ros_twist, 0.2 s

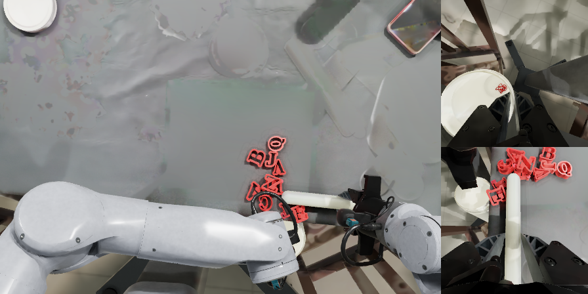R 192 -331 25, 1 32 -95, 100 -5 -1, 26. L 81 -184 -42, -30 -5 -95, -34 94 6, 5. Camera 366 -124 819, -9 4 -99, 4 -100 -5

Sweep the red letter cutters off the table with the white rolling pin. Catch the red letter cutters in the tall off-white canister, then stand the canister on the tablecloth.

right_twist: {linear: {x: 0.000, y: 0.000, z: 0.000}, angular: {x: 0.00, y: 0.00, z: 0.00}}
right_gripper: {position: 0.000}
left_twist: {linear: {x: -0.001, y: -0.042, z: 0.000}, angular: {x: 0.00, y: 0.00, z: 0.00}}
left_gripper: {position: 0.000}
